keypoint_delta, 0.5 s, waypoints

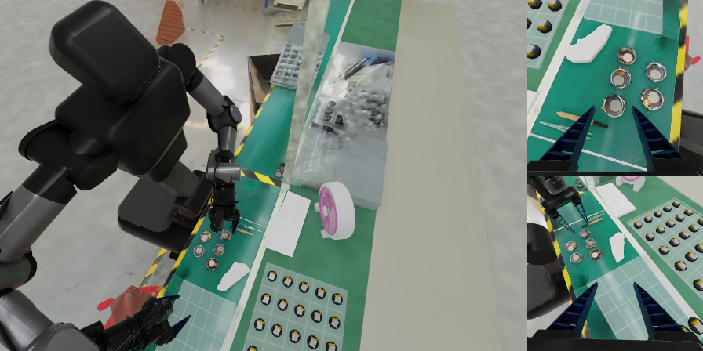R -262 817 -10, 50 77 41, 64 0 -77, 65. L -165 920 269, -5 82 -58, -100 1 10, 65. Camera 962, 0 86 51, 100 0 0

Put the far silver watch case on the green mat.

R500500500497500504503501497 L573496677514491475523489496
